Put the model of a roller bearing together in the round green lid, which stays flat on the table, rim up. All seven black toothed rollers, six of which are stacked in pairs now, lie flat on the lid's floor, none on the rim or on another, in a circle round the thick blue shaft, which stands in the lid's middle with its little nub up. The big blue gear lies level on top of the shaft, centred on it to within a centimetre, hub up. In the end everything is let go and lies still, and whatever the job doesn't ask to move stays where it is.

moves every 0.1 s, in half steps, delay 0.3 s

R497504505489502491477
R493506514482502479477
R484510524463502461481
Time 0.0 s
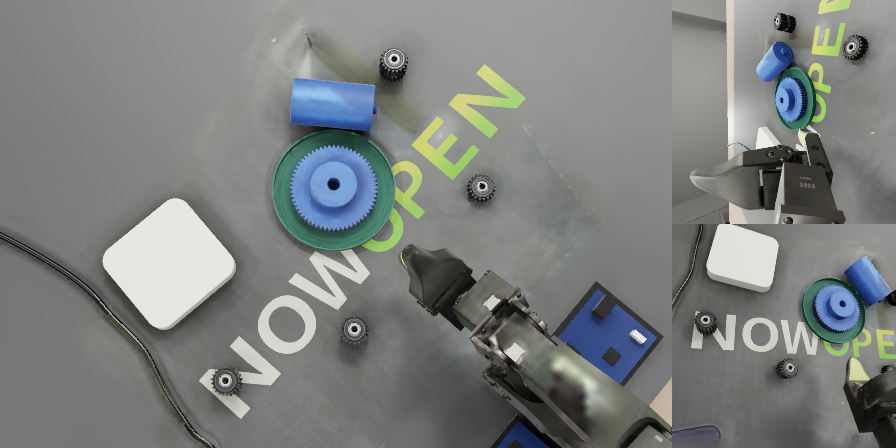C580 R511668273440554559451417527077

R476516534450502445491
R472512541447500445500
R472510541446502447500
R476504534460500463500
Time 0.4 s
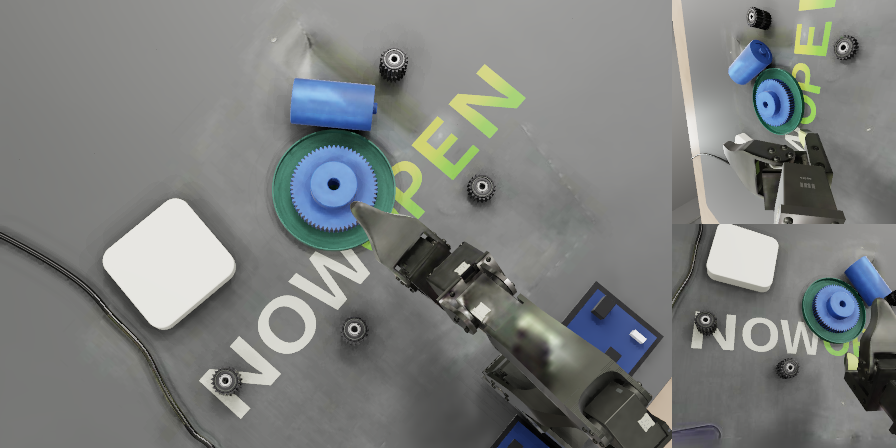C580 R509671275459581542433442547055

R480500528473498475500
R489500518484498485500
R492498512495498494500
R497498505
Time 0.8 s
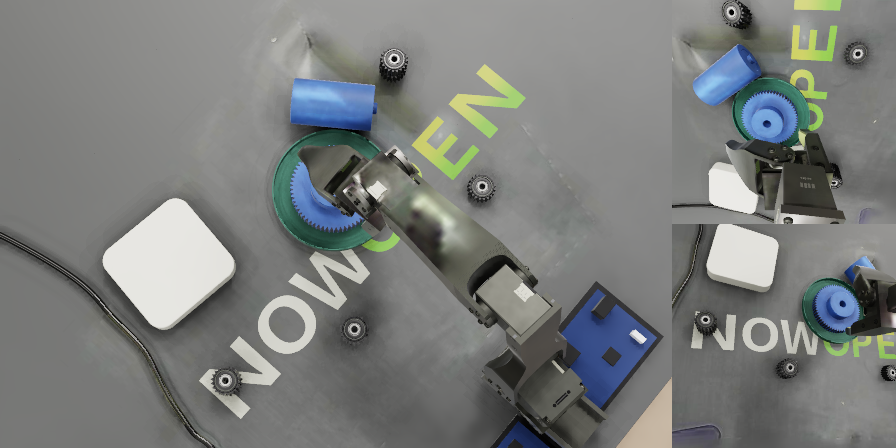C580 R504674282495600505422493562054

R498498504
hold
hold
hold
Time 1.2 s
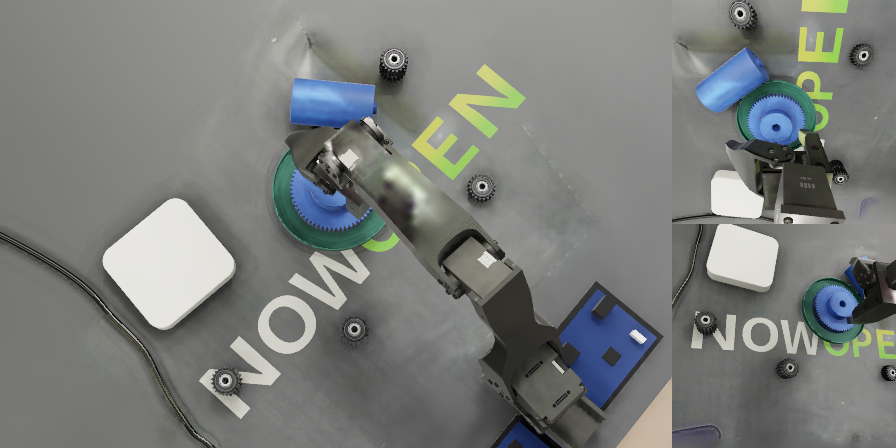C580 R502674283501600499422501562054

R497508500501494502492
R493520495501490502492
R495520494500492500484
R500514494499496498484
R497504500500496500484
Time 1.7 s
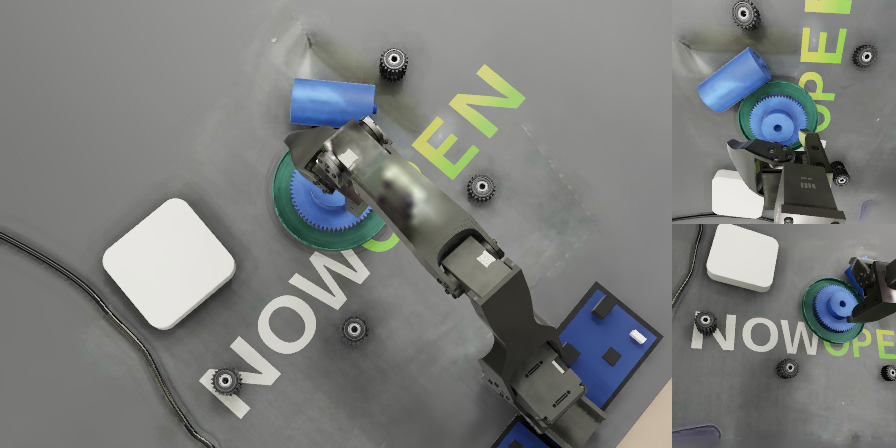C580 R502675284500600500421500562052

R496500501500496500484
R496498501501496502484
R497500500499496498484
R497488500501496502484
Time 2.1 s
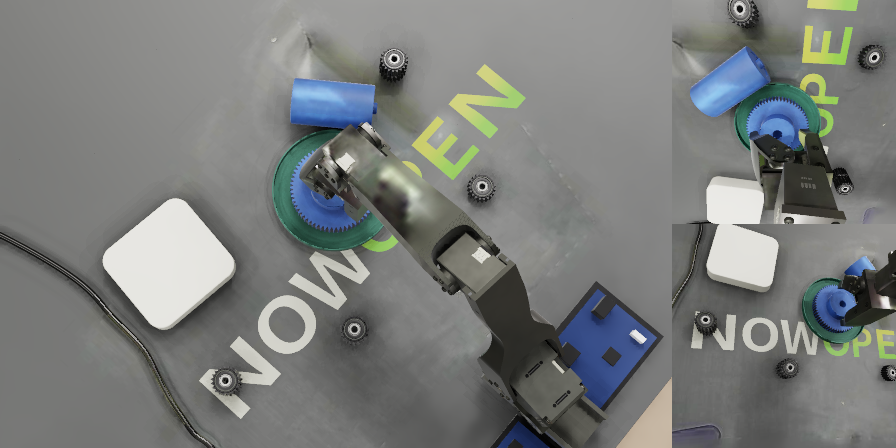C580 R502677284500600500421500561034

R496476501505496506492
R497472500504496505492
R496468501505496506492
R494480502505496506490
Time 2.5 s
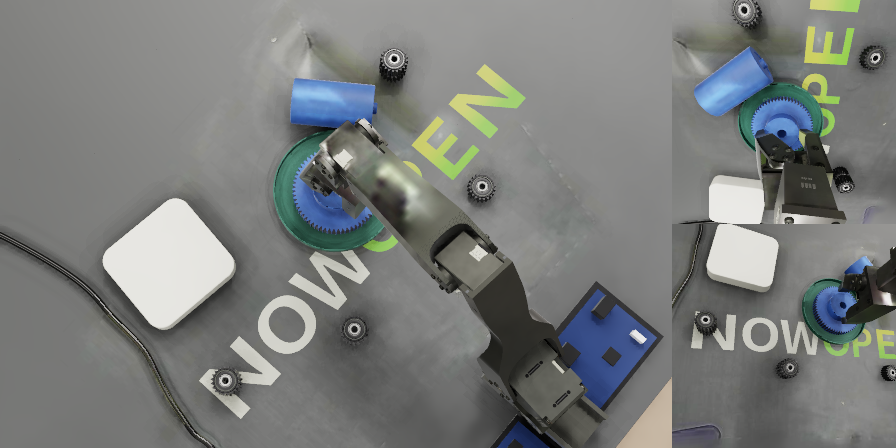C580 R502677284502600498421502561030

R494490502505496506490
R496494501504496505490
R497494500
R497494500
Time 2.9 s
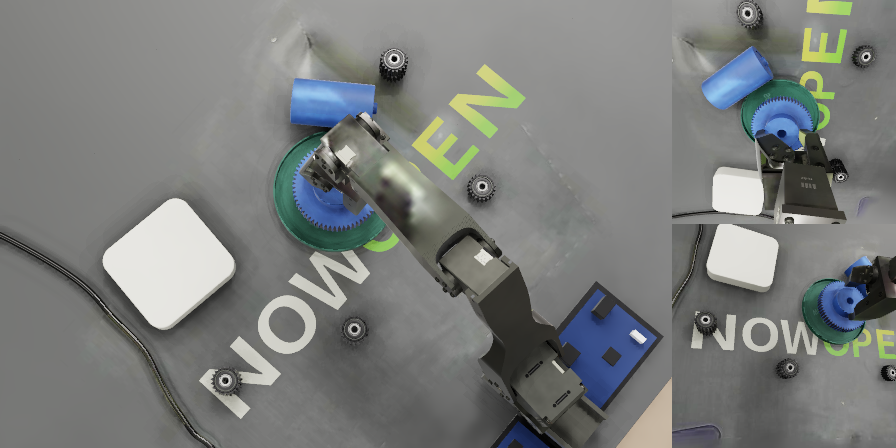C580 R502673284501600499421501561030

R497494500
hold
hold
hold
hold
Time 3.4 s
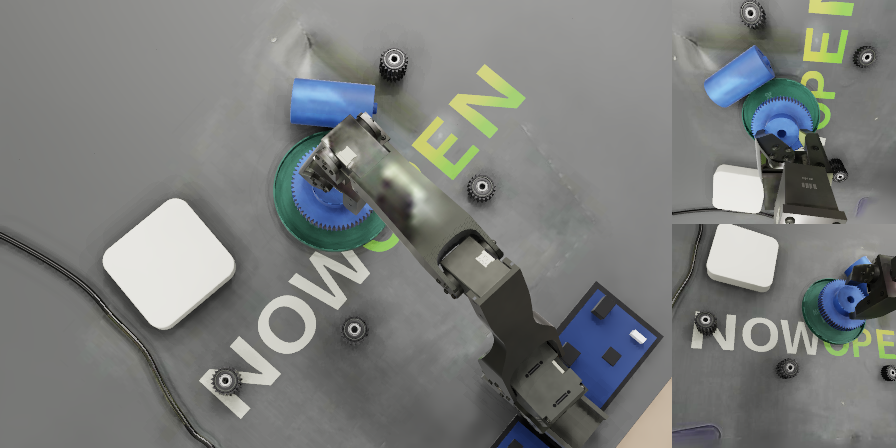C580 R502673284500600500420500560030

hold
R502484499
R502468496
R524448485501508502490
R547436472501516502490
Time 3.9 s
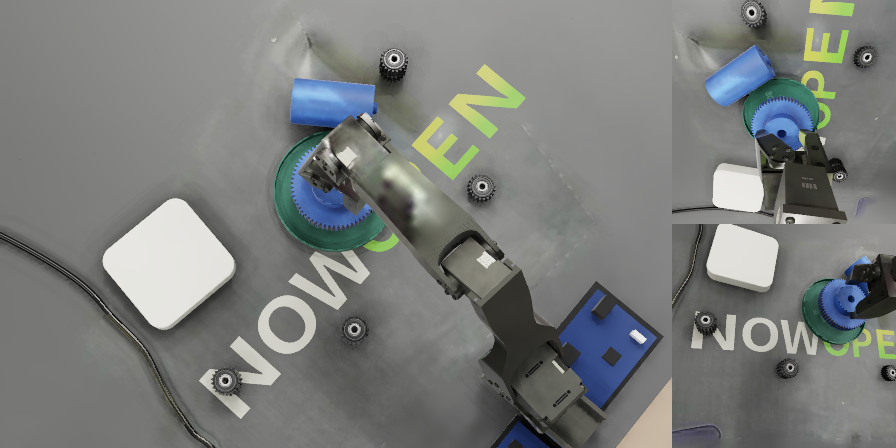C580 R502672284500600500420500559030

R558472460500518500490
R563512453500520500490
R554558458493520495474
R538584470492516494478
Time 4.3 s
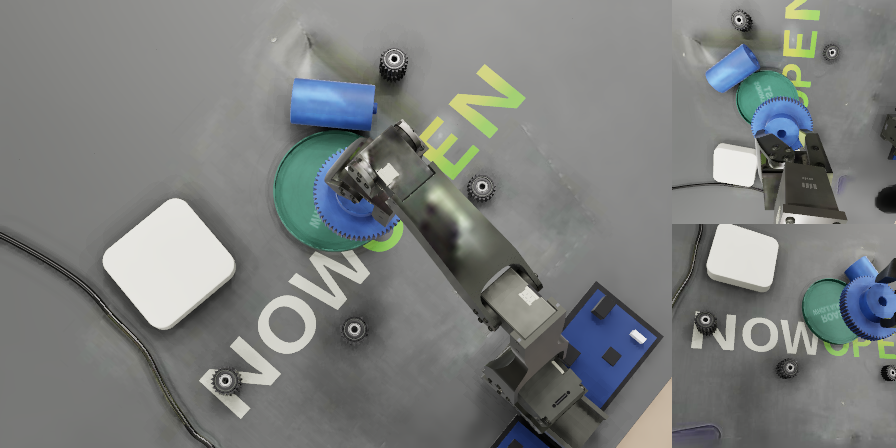C580 R507661279497600503421495562028

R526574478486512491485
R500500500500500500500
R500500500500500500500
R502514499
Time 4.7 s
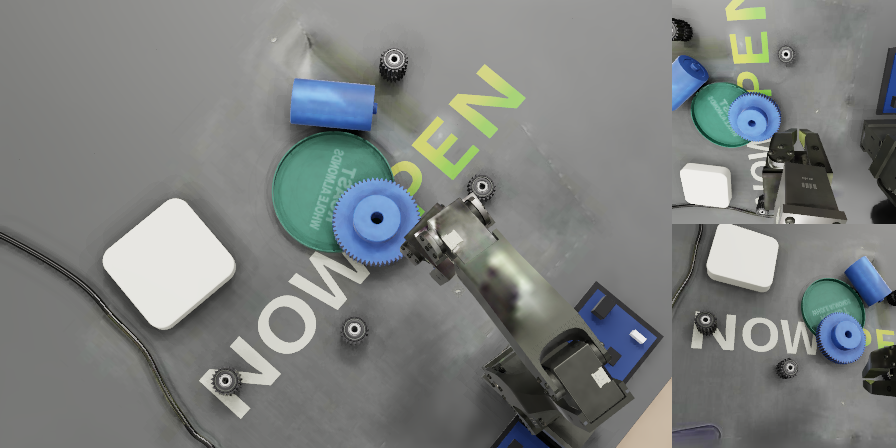C580 R516672272497600504427495568001

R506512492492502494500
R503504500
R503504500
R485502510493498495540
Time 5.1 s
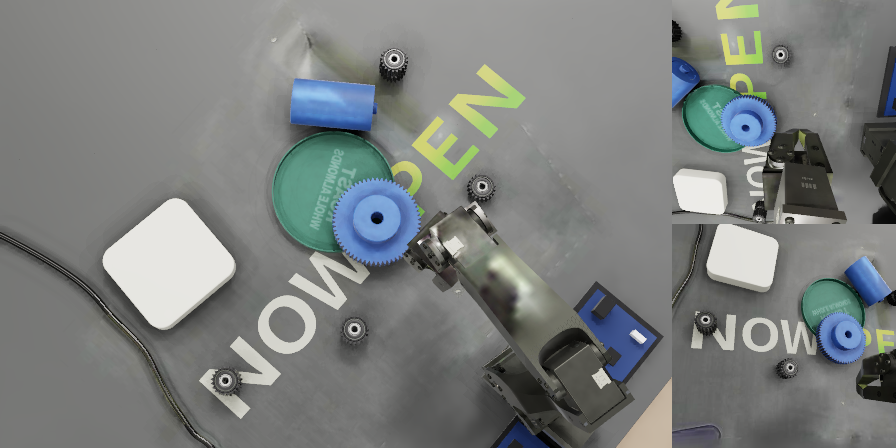C580 R516673272497600504428495569000

R469500522489490491540
R463508527493490495540
R467520526499494498523
R486522512497498497510
R500520500497500497500
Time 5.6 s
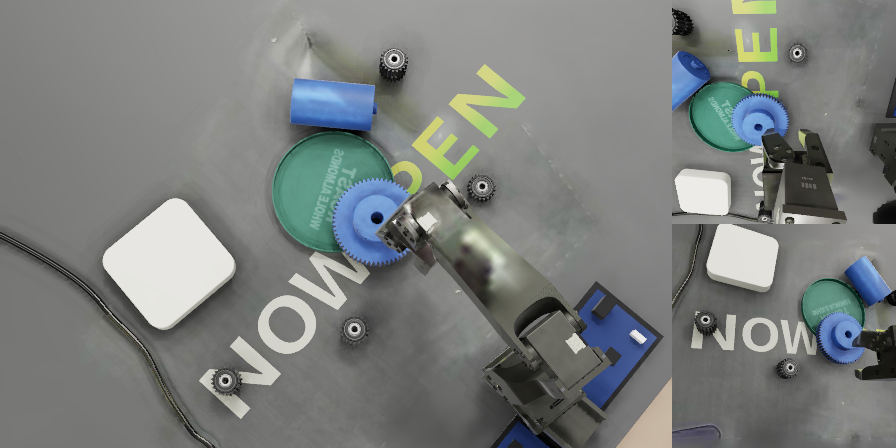C580 R513673275500600500424500565028

R502514496
R502508496496500495500
R502504499
R502504499
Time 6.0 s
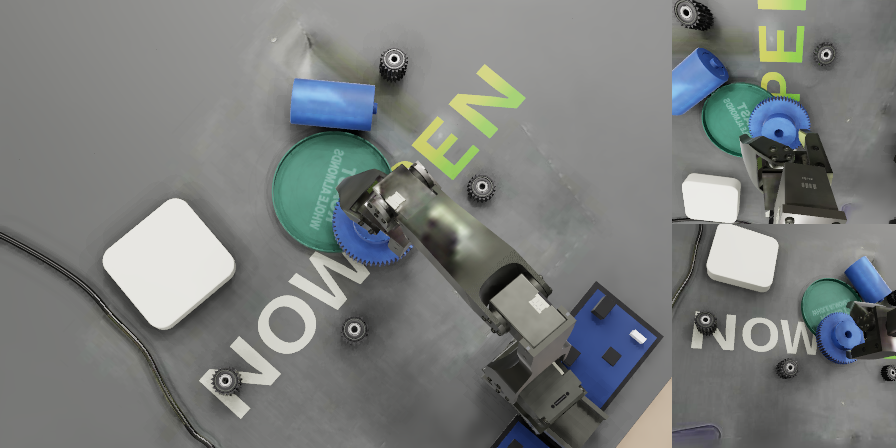C580 R510676277500600500423500563044

R502504499
R502504499
hold
hold
hold
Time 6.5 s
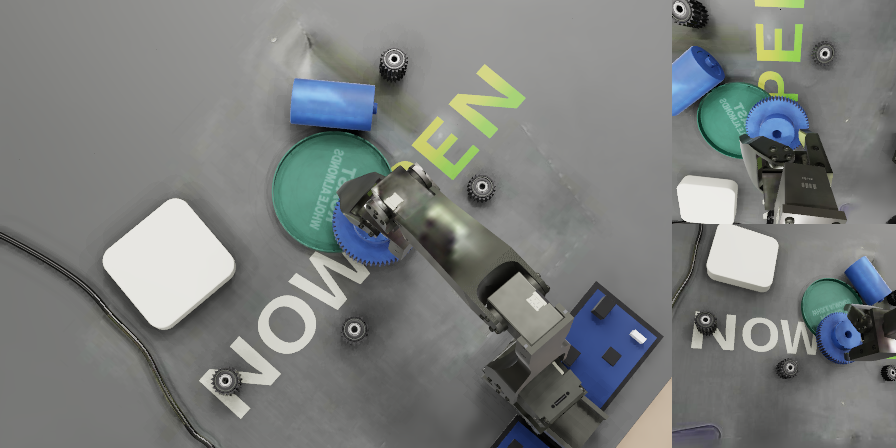C580 R510677277501600499422501563044

R501498504499504498460
R499494508499506498460
R499492508501504502462
R501492504503502503469
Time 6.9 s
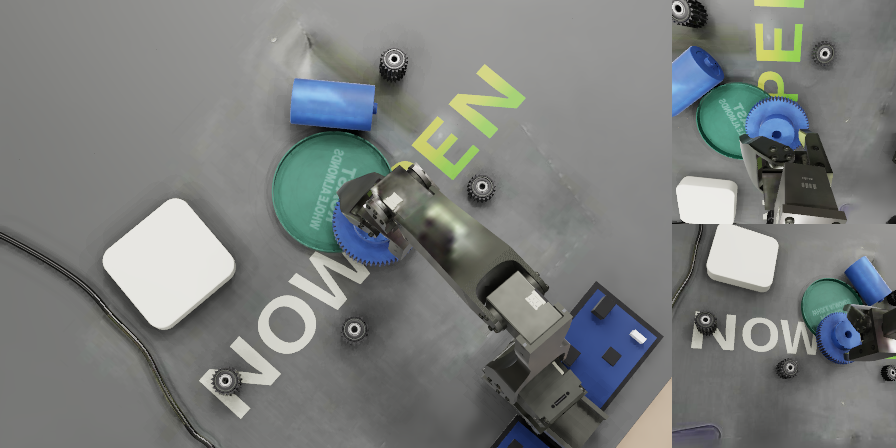C580 R510677277501600498423502563041

R501486504503502503469
R500482503501502502469
R498474504
R497470505507502505490
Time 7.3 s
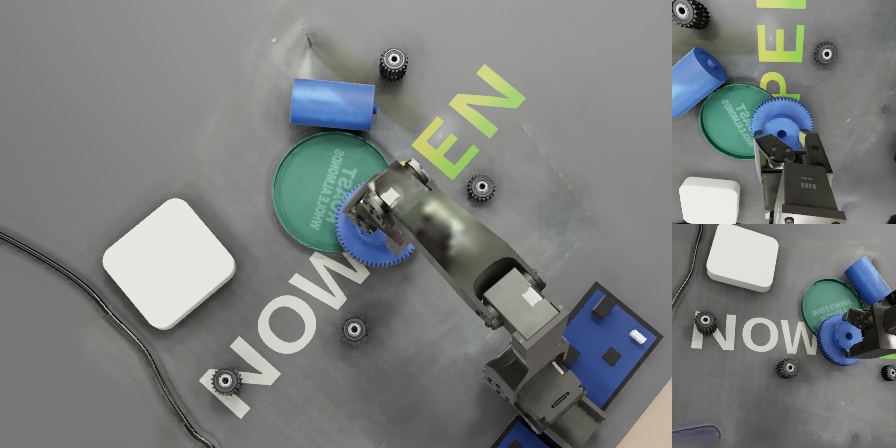C580 R509677277502600497423503564032

R497480505505502503490
R498490504
R500494503
R500494503
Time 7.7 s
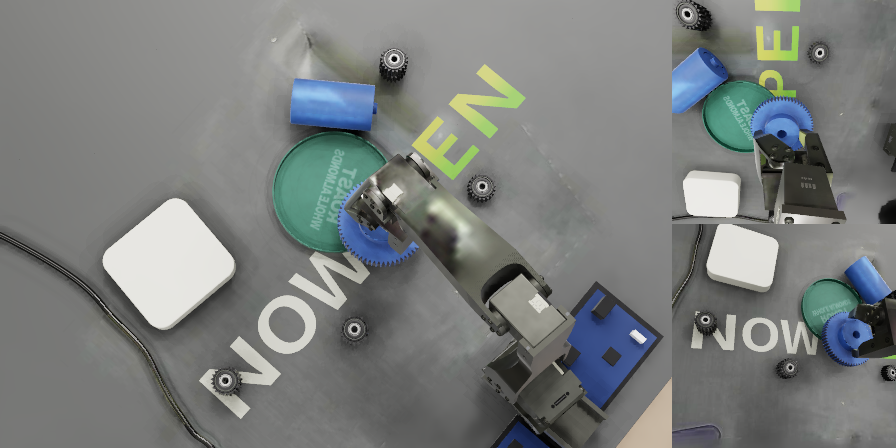C580 R510673277503600497423504564032

R500494503
R500494503
R500496503
R500496503
hold
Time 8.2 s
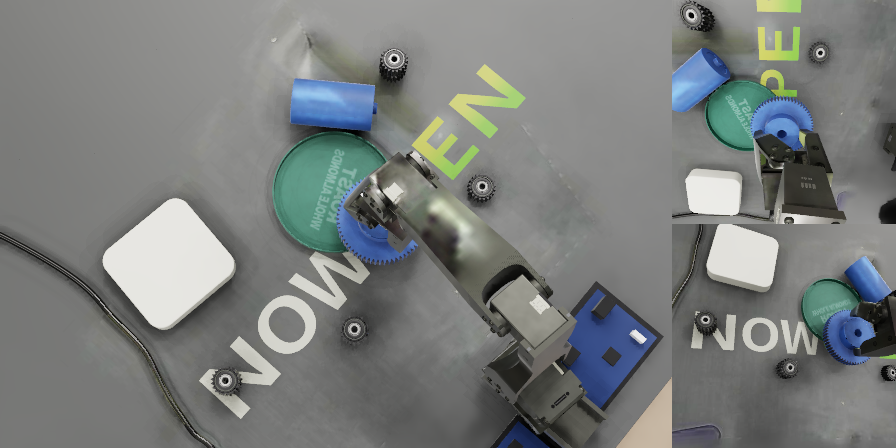C580 R509673278502600497423503564032

hold
hold
hold
R504486499
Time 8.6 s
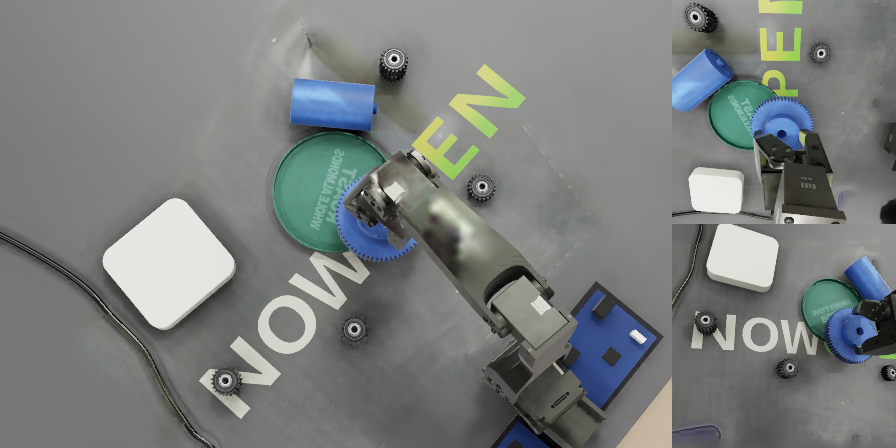C580 R509672278502600498424502564032

R509472495
R525472483501508502490
R542478472500516500490
R539520472497516497490
R530556479499514498490
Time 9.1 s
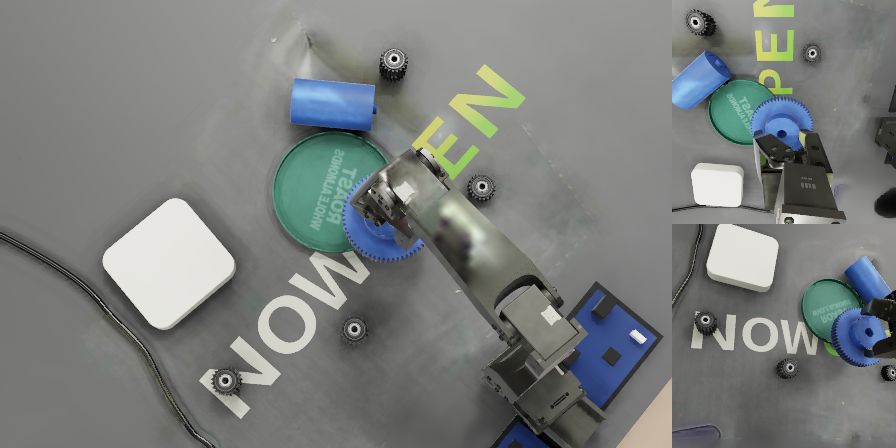C580 R511668277501600499425501566032

R520558483493508495490
R509548489492502494490
R503532495495498497490
R503518495495498497490
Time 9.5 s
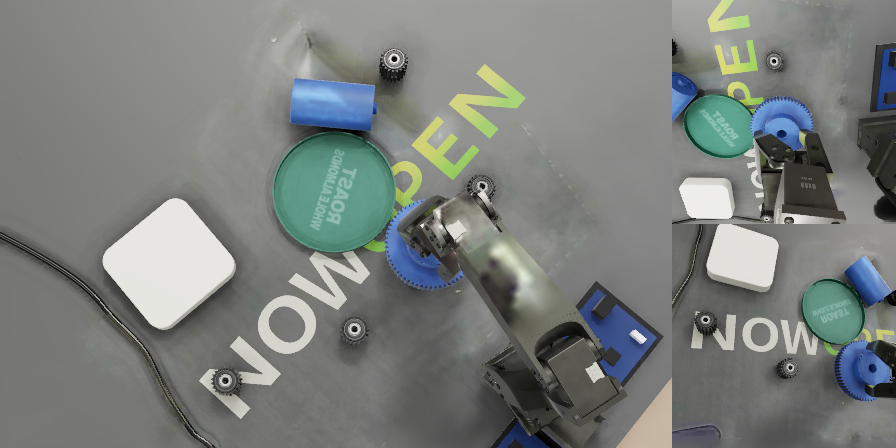C580 R518672273500600500433500574032

R502510499
R503506497
R502504496
R500504497
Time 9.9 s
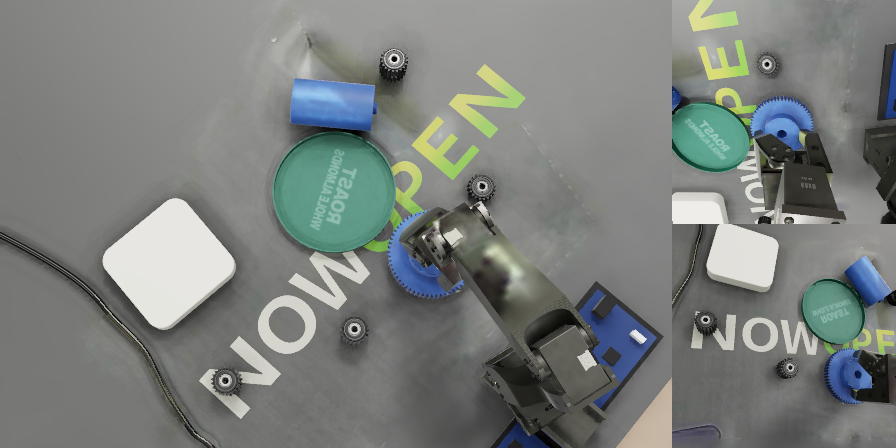C580 R518677272500600500433500575032

R500504497
hold
R500502497
hold
hold
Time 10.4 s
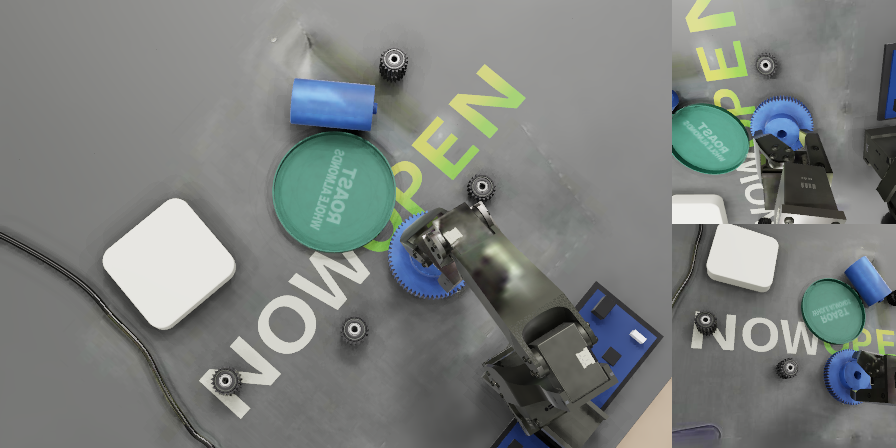C580 R519678272500600499434501575032

hold
R502498499499502498514
R503496497500502500511
R503486500501506502509
R506476500499514498505
R512482511500546500500
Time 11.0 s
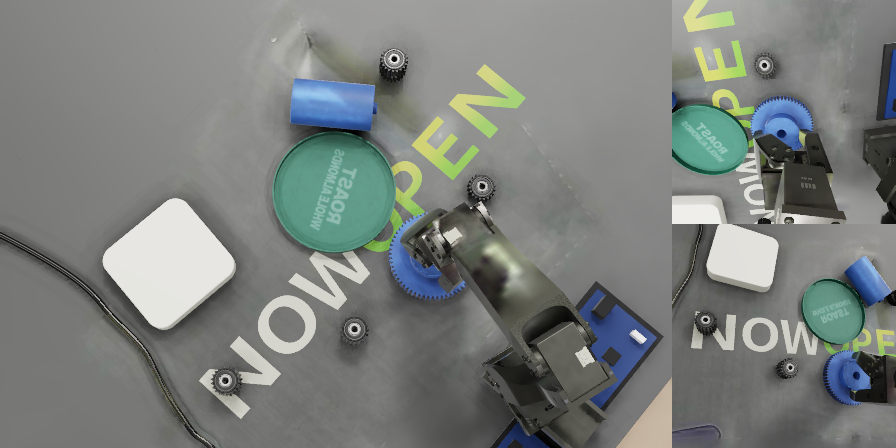C580 R519678272501600499434501575035

R520494520500576500500
R525500523500588500500
R528502529503594500500
R529504530503596500500
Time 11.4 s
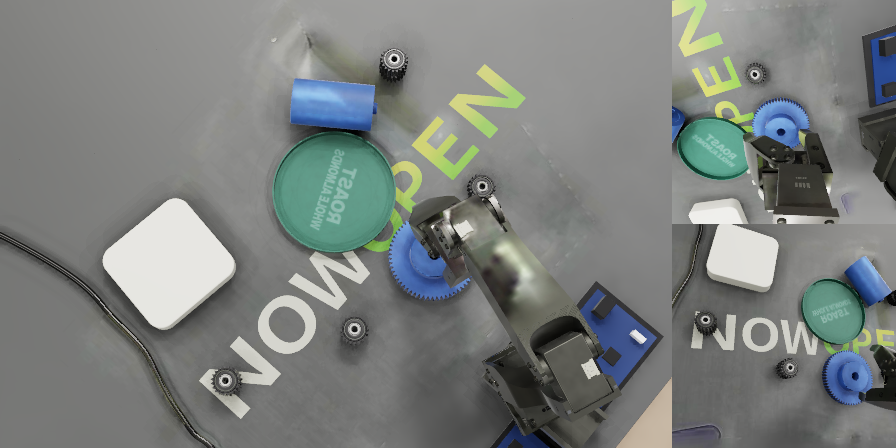C580 R521675273501600498454502589042

R531506529503598500500
R525504523503580500500
R520504520501560502500
R513502512500538500500
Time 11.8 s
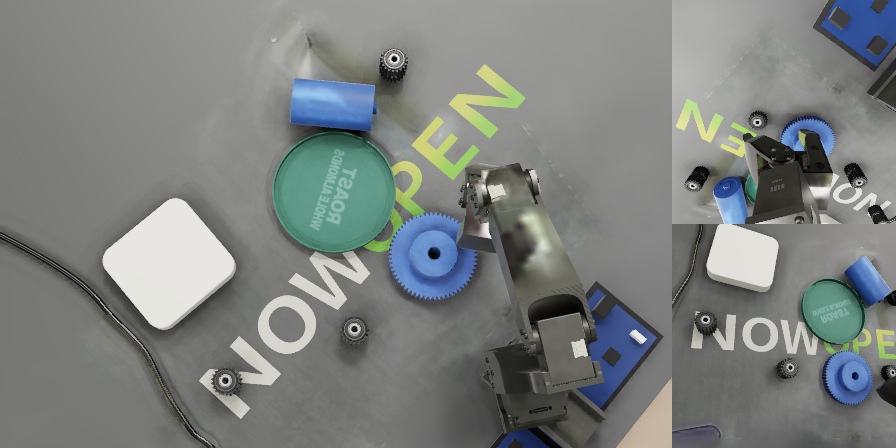C580 R527675279500600499525501597042

R508500506500520500500
R504500505500510500500
hold
hold
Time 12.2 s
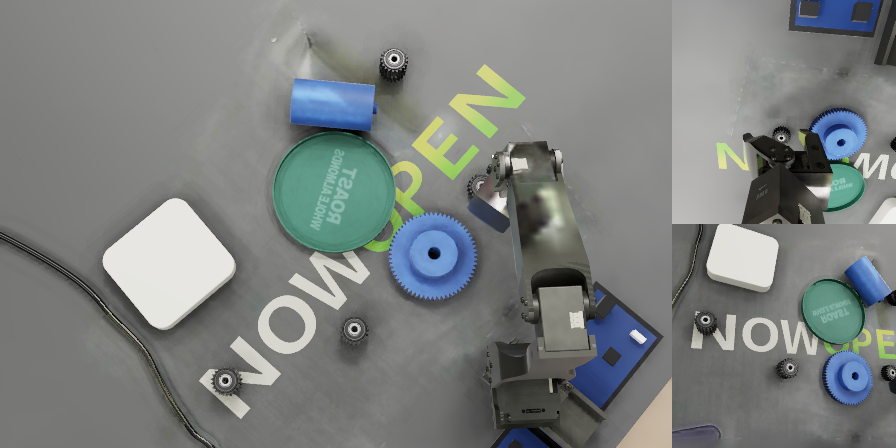C580 R530676282500600500560500580042

hold
R491502505500492500494
R479504513497480500494
R479510513500480500489
R486516512503486500489
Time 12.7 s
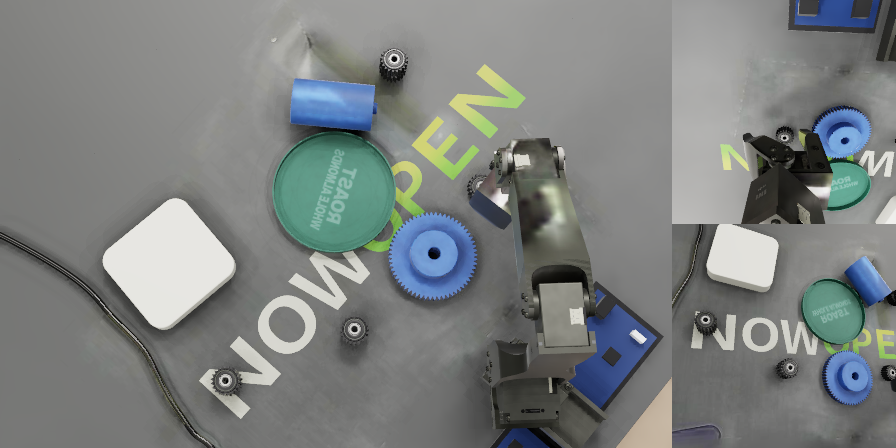C580 R531676283500600500561500579041

R494516502497492500489
R497512497497498500489
R500506500500502500489
R504500502497504500489
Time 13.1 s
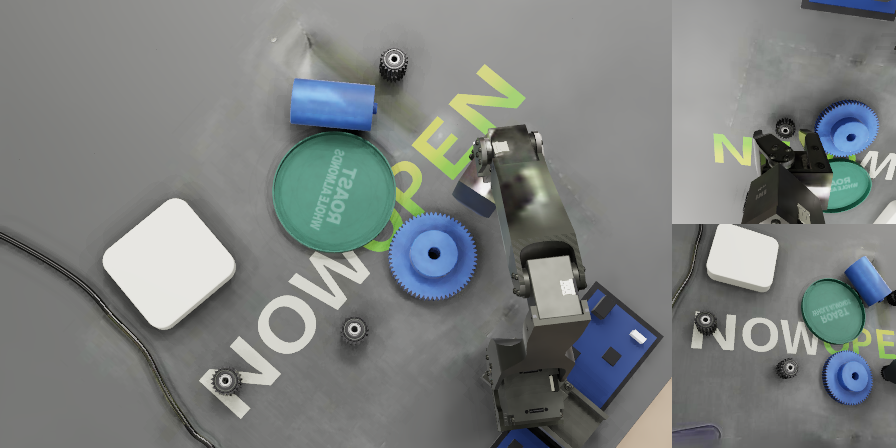C580 R528679285500600499555501584031

R504498502500502500489
R501496502503500500490
R502482499500500500490
R502470499500500500494
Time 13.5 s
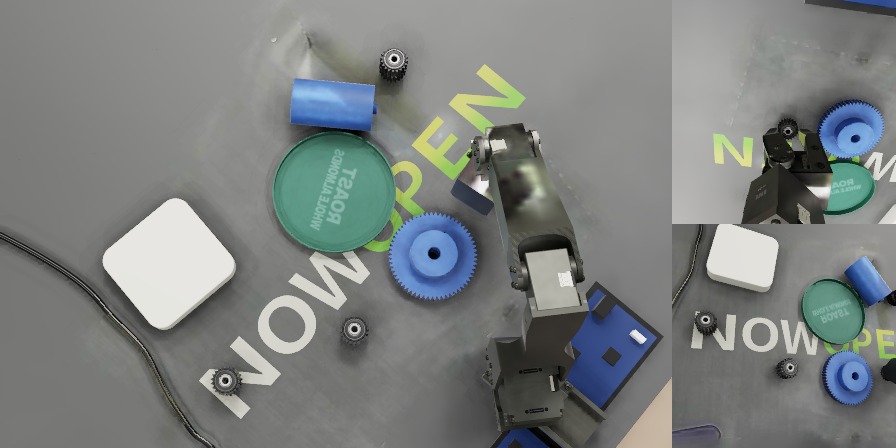C580 R528680286500600500555500584019

R500478503506500500494
R500492503503500500494
R500496500500498500504
hold
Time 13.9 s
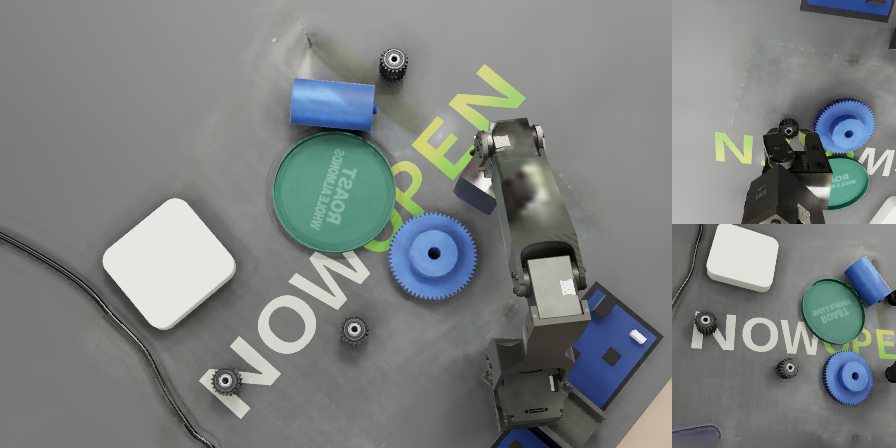C580 R528677285500600498555502584019

hold
hold
R485498495500486500490
R468500488497470500490
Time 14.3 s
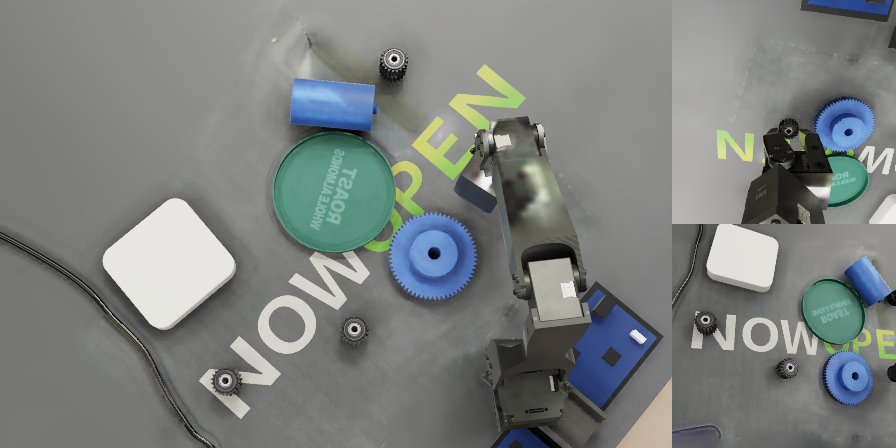C580 R528677285500600498555502584019

R442500479496446498490
R421496476499430498490
R424498476500434500490
R430502481501442502490
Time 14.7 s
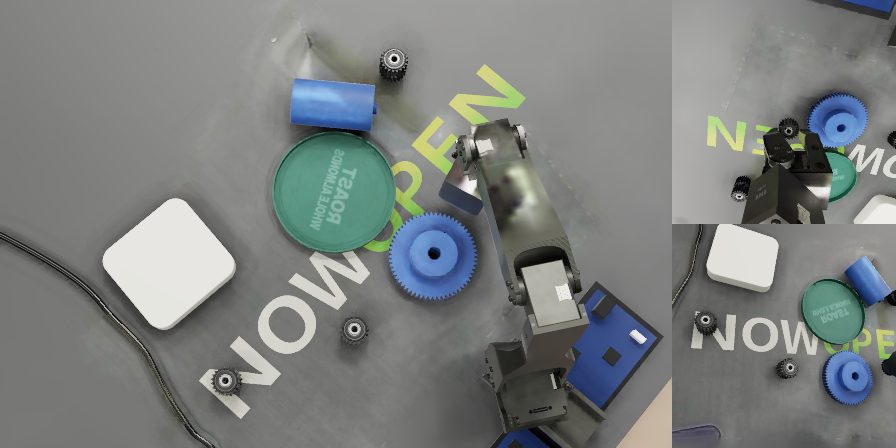C580 R523676284500600499541501591019

R457512487500464500490
R476514497503482503490
R490516495499492498490
R498518494
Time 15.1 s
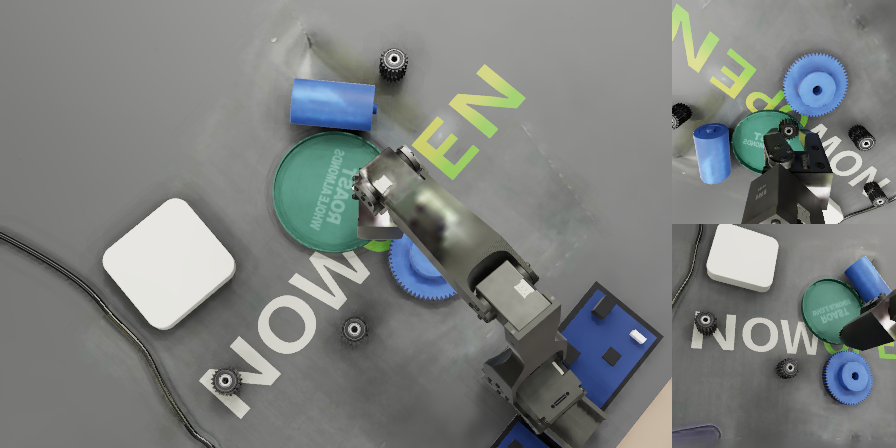C580 R508676280500600500498500600018

R500514497
R503512495
R500508497
R500504497
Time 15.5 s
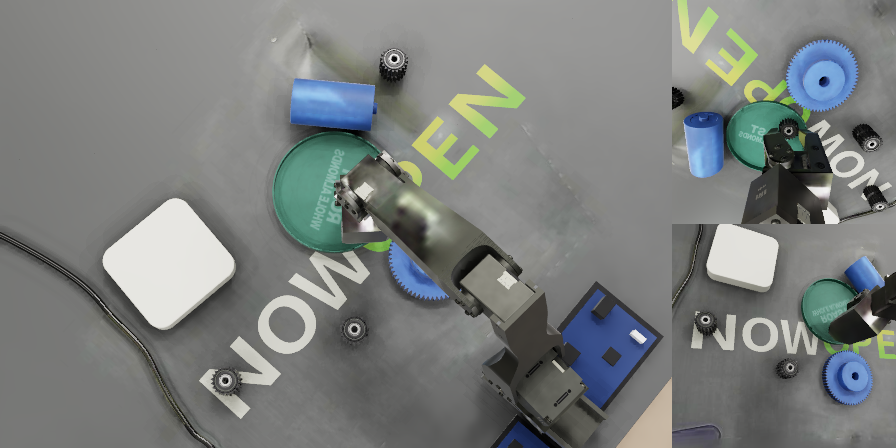C580 R506678280499600501494499600018

R500504497
R500504497
R500502497
R500502497
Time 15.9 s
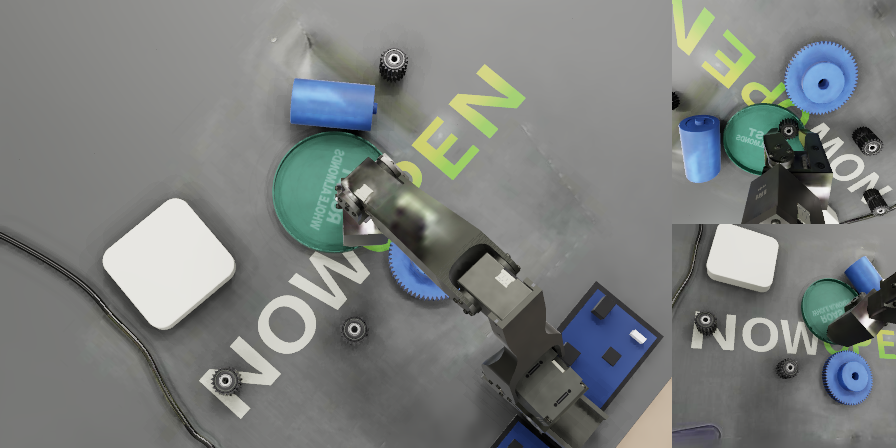C580 R506679280500600500494500600018

hold
R500496497499498498516
R500492497500498500516
R502472506503510503514
R503456513504522505507
R504456539515552514500
R513464558517580517500
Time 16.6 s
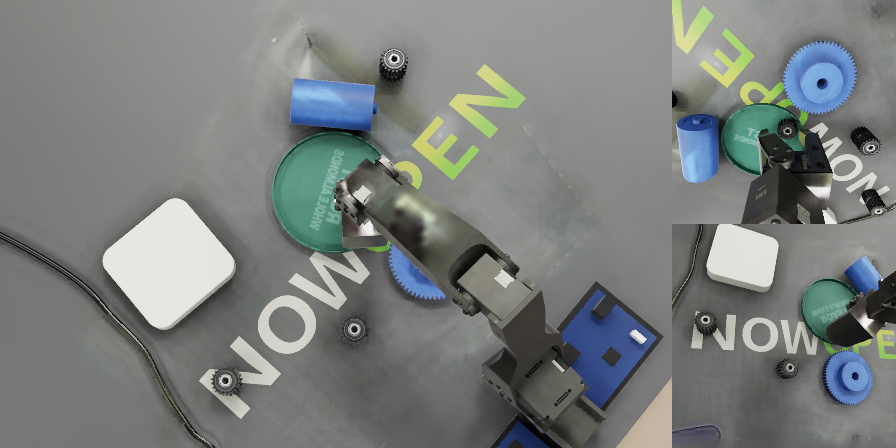C580 R506678279501600498493502600029

R512476569520588523500
R510486576524590527500
R513496576523590530500
R517500578525588531500
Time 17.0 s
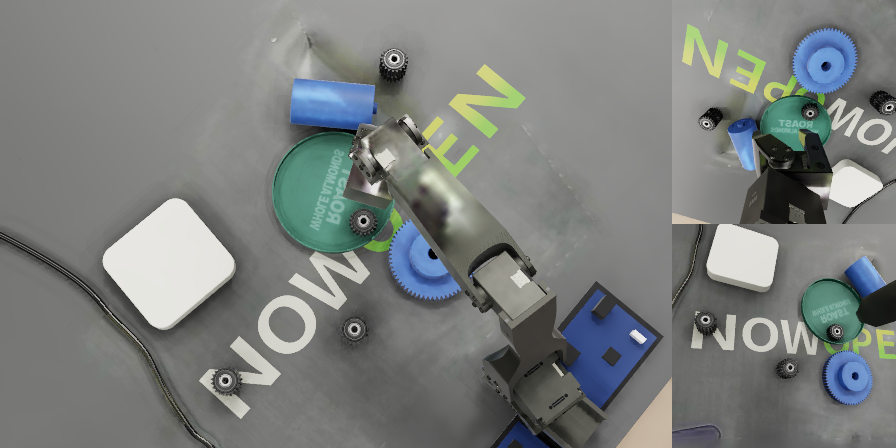C580 R508670287493599509535494593033

R516508561517566525500
R511508546514546519500
R508510527506528510500
R506510513504512505500
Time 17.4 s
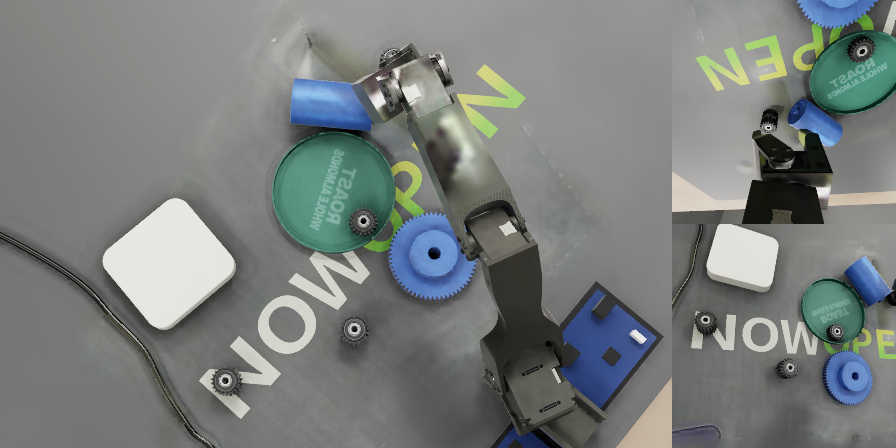C580 R510671302486594530586496552033

R505506506503508503500
R507500502
R506500500
R504500502
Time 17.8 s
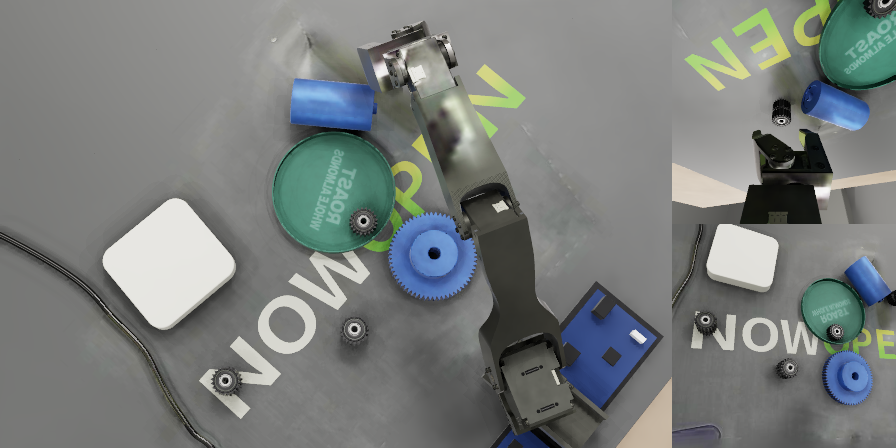C580 R511673307485591538593500537033

R504500502
R504500502
hold
hold
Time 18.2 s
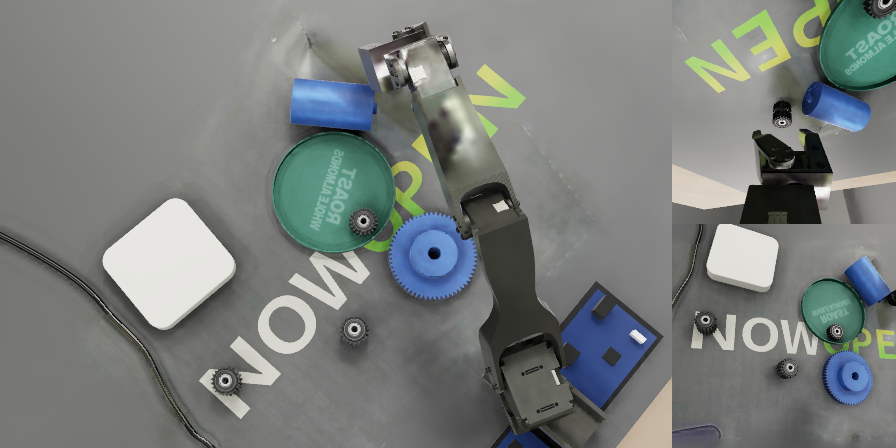C580 R511673307485592537593500536033

hold
R503508500499498498495
R503518500500496497495
R502520499499498498491
R503518497496500498491
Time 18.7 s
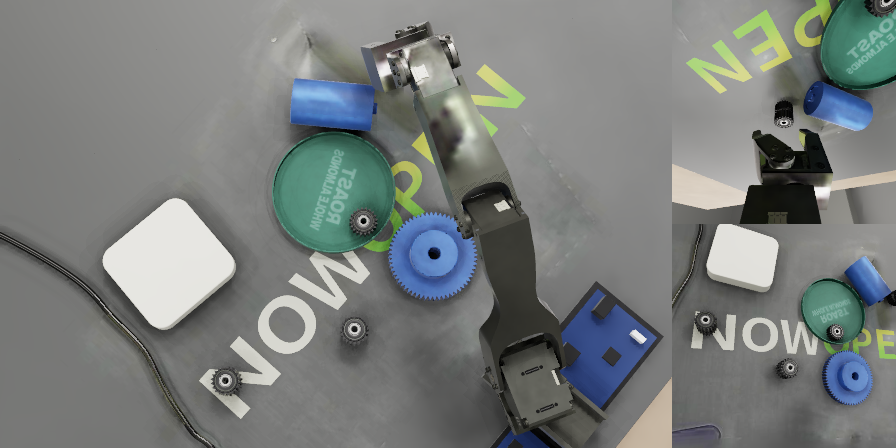C580 R512673307485591538594500535033

R503508500499500498491
R506504500499502498491
R504500502500500500491
R500498500500498500491
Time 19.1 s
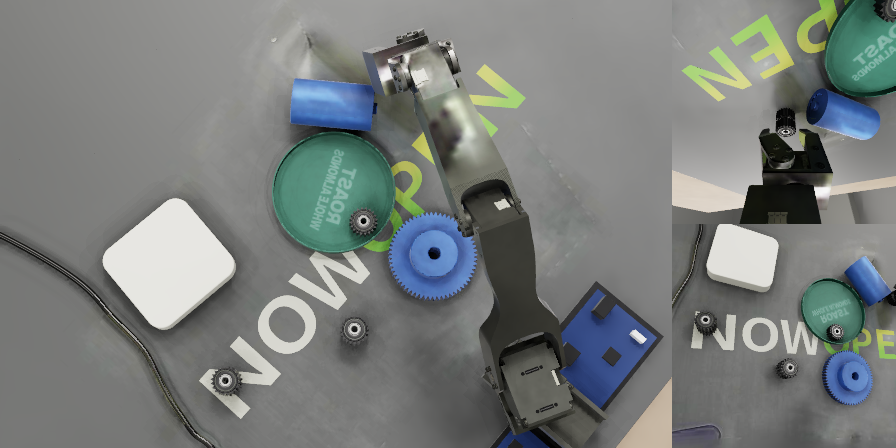C580 R512676308486591538594500534024

R500480500503498500491
R498462501503498500495
R498472501503498500495
R497484505508498503495
